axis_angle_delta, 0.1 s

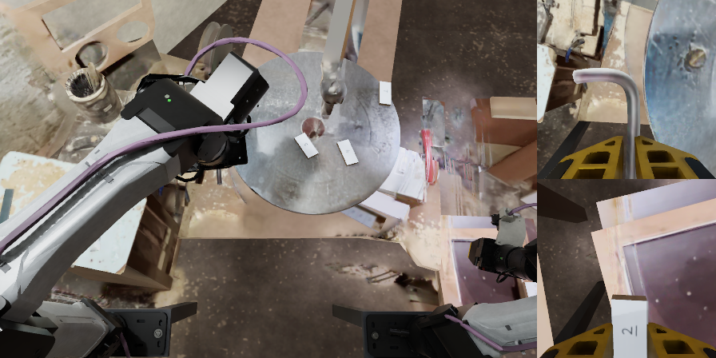R 159 -486 -237, 22 -2 -98, -22 -98 -2, 19. L 294 87 44, 26 1 -97, 13 -99 2, 7. Camera 81 7 627, 27 -1 -96, 1 -100 1

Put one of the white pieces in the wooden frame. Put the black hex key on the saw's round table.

right position: 0.7 -3.3 -3.0; rotation: -0.60 -0.79 0.13 3.3; gripper: 0.0
left position: 0.0 -3.2 1.1; rotation: 0.42 -0.41 0.81 4.8; gripper: 0.0
